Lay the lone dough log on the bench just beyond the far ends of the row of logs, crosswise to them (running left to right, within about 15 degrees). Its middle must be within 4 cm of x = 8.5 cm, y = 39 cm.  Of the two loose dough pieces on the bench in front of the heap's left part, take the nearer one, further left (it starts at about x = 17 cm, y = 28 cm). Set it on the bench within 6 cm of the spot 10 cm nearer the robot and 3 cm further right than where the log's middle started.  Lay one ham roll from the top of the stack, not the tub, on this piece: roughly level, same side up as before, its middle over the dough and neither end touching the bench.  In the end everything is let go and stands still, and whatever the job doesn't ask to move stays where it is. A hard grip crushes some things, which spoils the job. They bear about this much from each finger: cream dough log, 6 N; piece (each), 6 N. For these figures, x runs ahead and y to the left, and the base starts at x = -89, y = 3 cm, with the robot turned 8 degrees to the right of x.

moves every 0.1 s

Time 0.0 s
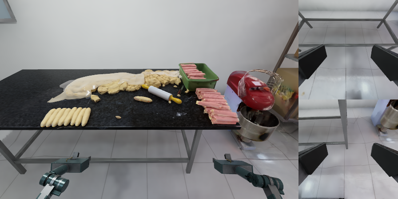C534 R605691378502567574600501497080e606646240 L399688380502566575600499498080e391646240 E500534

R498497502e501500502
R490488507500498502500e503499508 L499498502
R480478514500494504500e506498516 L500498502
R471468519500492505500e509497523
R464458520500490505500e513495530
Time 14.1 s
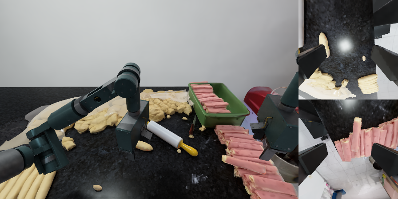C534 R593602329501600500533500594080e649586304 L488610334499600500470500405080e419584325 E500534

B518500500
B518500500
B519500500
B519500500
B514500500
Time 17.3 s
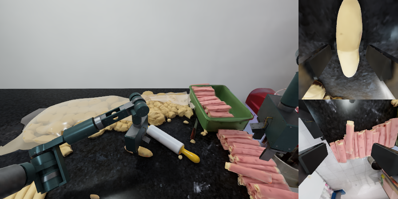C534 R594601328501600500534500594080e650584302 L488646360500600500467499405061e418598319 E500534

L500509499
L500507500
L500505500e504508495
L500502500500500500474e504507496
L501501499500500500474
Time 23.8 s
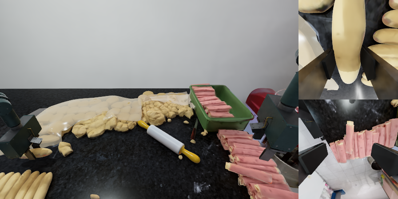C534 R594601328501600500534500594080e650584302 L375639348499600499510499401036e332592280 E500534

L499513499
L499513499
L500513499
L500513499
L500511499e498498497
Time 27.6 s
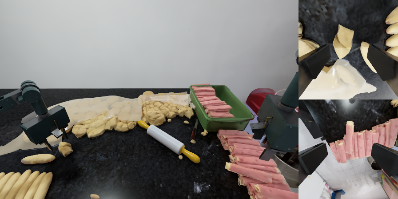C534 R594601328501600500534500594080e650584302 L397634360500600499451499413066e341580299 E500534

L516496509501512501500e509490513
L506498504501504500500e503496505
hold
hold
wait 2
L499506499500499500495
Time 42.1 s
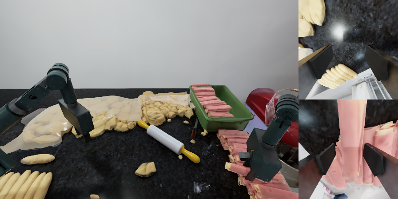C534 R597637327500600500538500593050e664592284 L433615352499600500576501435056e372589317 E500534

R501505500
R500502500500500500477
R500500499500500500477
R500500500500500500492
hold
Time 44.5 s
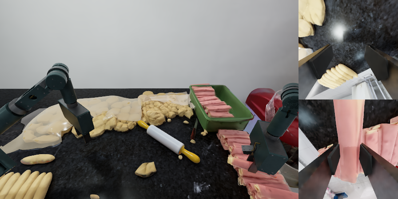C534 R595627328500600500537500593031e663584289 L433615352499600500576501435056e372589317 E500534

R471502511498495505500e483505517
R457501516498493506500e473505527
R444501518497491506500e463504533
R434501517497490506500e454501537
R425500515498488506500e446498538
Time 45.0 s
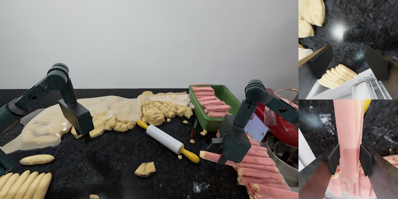C534 R567629337489599494522508597031e645585304 L433615352499600500576501435056e372589317 E500534

R421499512498486504500e439493537
R419499508499486502500e433487534
R418499502500485500500e429483529
R422500498501485498500e428479523
R427501495503486497500e430477515
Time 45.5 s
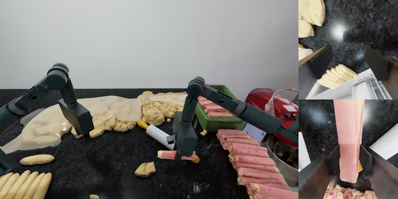C534 R529629341489599490499510600031e613579319 L433615352499600500576501435056e372589317 E500534

R434501493505487496500e434476508
R443501491505489495500e439477503
R452501491505490495500e447479498
R463501493505492496500e458482496
R473500494504494497500e470487495
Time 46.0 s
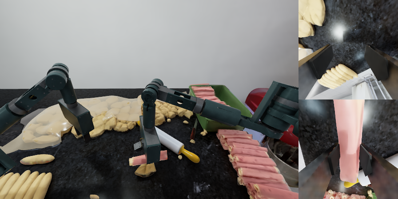C534 R499630337499600498479501598031e583568321 L433615352499600500576501435056e372589317 E500534

R485500497503496498500e482493497
R494500499e494498499
hold
hold
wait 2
R500504499
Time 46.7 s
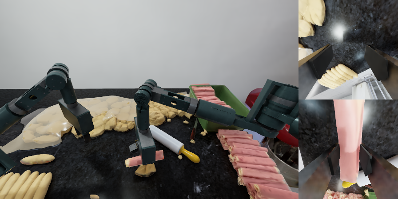C534 R496630337501600501476500597031e579566320 L433615352499600500576501435056e372589317 E500534

R501508500
R501509500
R500509500
R500509500
R500509499
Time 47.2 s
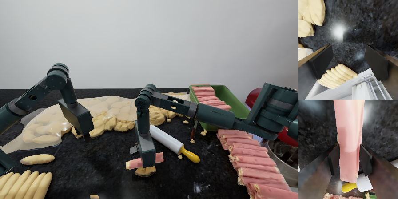C534 R497635337501600501476499597031e579568320 L433615352499600500576501435056e372589317 E500534

R500509499
R500508500
R500506500
R500505500
R500503500499501500522
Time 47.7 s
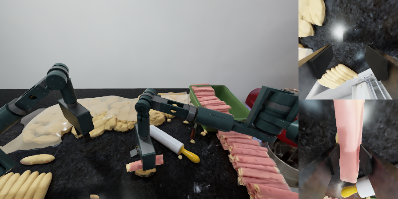C534 R497638337501600501477500597039e579570320 L433615352499600500576501435056e372589317 E500534

R500501500499501500522
R500500500500500500506
hold
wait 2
R500495500
R500491500
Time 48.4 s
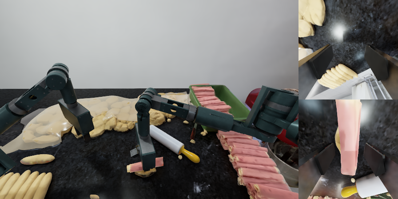C534 R497638338500600500477500597052e579570320 L433615352499600500576501435056e372589317 E500534

R500489500
R500489500
R500490500
R500490500
R499489500
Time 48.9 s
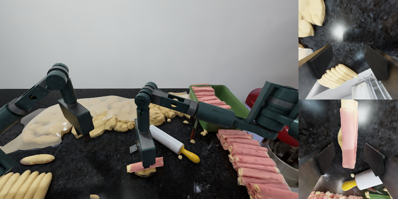C534 R497632337500600500477500597052e579567320 L433615352499600500576501435056e372589317 E500534

R499489500
R500494501
hold
hold
hold
R509493501500502500500e510497503
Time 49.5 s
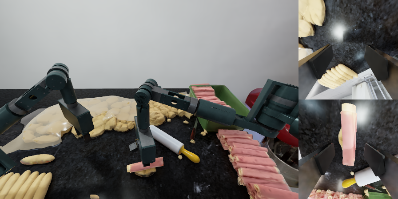C534 R497629337500600500477500597052e582565321 L433615352499600500576501435056e372589317 E500534

R532474504499507501500e532490507
R556455506499511501500e554481509
R569446504501513500500e564476505
R567450500502512499500e560477500
R545467499502507500500e541484498
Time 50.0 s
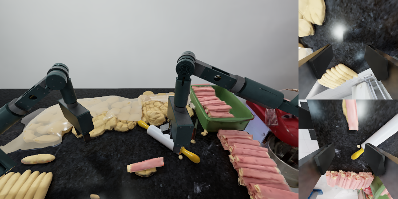C534 R526606337500600500497500600052e605556322 L433615352499600500576501435056e372589317 E500534

R518487500e517494498
R504498501
hold
hold
hold
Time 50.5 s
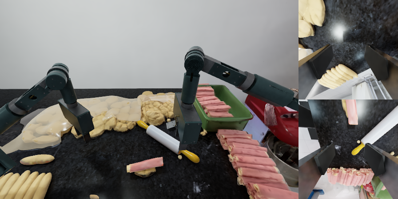C534 R529604337500600501498499600052e609555322 L433615352499600500576501435056e372589317 E500534

hold
hold
hold
hold
hold
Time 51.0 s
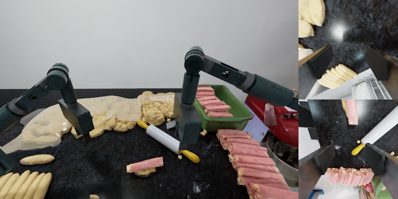C534 R529604337500600501498499600052e609555322 L433615352499600500576501435056e372589317 E500534

hold
hold
hold
hold
hold
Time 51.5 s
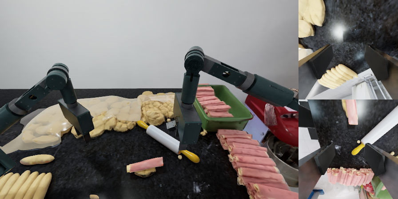C534 R529604337500600501498499600052e609555322 L433615352499600500576501435056e372589317 E500534

done
